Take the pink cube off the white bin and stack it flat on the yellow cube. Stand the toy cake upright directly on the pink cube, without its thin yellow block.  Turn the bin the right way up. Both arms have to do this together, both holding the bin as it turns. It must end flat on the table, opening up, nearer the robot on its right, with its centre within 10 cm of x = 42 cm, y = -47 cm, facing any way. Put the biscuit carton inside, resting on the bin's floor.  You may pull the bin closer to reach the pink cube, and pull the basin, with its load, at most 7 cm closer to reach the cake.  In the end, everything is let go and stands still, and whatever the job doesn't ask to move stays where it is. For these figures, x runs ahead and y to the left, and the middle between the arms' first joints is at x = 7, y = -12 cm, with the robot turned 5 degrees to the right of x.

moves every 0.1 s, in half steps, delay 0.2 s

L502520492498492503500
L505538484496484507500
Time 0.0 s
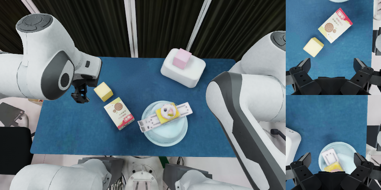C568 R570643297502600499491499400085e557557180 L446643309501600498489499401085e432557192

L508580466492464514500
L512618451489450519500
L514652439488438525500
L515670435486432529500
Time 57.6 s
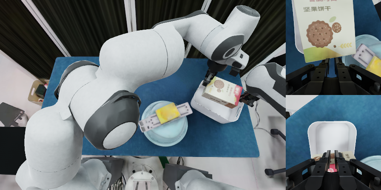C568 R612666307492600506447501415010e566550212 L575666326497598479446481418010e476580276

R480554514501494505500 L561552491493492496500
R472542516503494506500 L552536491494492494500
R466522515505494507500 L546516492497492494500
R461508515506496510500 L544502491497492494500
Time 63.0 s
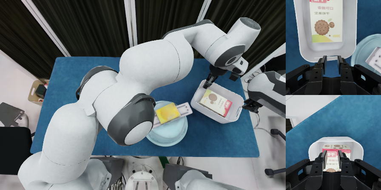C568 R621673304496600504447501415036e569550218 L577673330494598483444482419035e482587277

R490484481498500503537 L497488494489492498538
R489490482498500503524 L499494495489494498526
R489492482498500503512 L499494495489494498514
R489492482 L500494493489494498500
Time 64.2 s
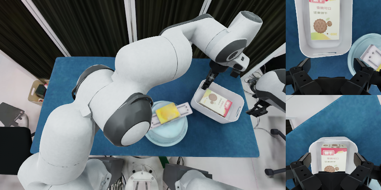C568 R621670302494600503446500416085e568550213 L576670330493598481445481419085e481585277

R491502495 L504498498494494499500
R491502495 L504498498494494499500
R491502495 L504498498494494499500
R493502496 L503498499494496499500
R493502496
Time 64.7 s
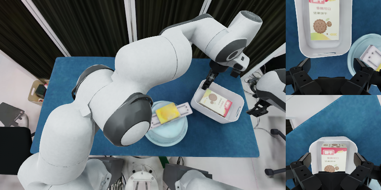C568 R621669302494600503446500416085e568550213 L576670330494598480446480418085e481585277

R493502496 L504504500
R495500497 L506506501
R495500497 L507506500
R495500497 L507506500
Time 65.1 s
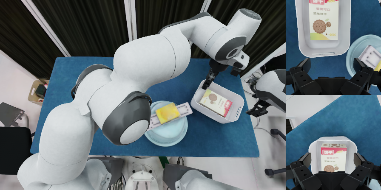C568 R621670302494600503446500416085e568550213 L576669330494598479446479418085e481585278

R495500497 L504506500
R495500497 L504506500
R495500497 L504506500
R497500498 L504504500
L504502500
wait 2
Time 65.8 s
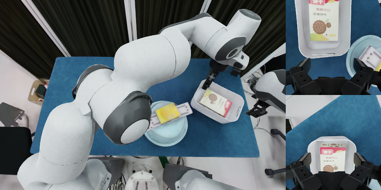C568 R620670302494600503447500416085e567550212 L576670330494597478446479418085e481586278

hold
hold
hold
hold
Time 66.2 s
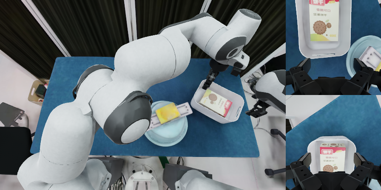C568 R620670302494600503447500415085e567550212 L576670330495597478447479418085e481586278

hold
hold
hold
hold
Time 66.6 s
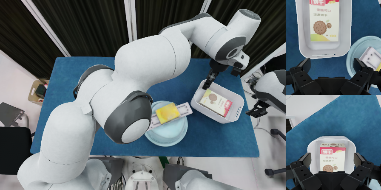C568 R620670302494600503447500415085e567550212 L576670330495597478447479418085e481586278

hold
hold
hold
hold
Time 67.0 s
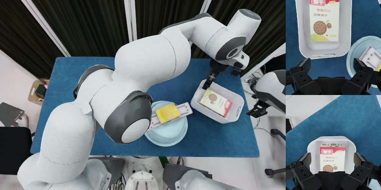C568 R620670302494600503447500415085e567550212 L576670330495597478447479418085e481586278

hold
hold
hold
hold
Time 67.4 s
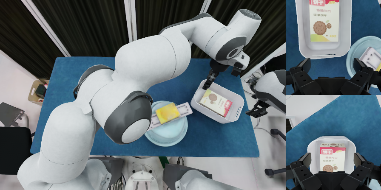C568 R620670302494600503447500415085e567550212 L576670330495597478447479418085e481586278

hold
hold
hold
hold
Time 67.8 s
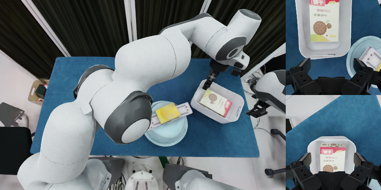C568 R620670302494600503447500415085e567550212 L576670330495597478447479418085e481586278

done
